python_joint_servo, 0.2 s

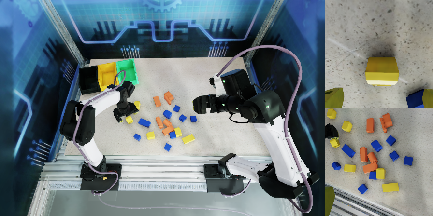R joints 31 64 95 -83 -3 18, 194 -181 356, 50 37 -78, 31 -92 -24, 93. L joints -21 101 66 -54 0 -54, 287 195 56, 0 0 -100, 55 -84 0, 69. Camera -159 -27 943, 49 3 -87, 1 -100 -3
right.servo_j([0.534, 1.114, 1.661, -1.445, -0.060, 0.309])
right.gripper.move(0.093)
left.servo_j([-0.361, 1.764, 1.151, -0.951, 0.007, -0.945])
left.gripper.move(0.069)

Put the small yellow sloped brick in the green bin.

left.servo_j([-0.359, 1.810, 1.084, -0.820, 0.030, -0.943])
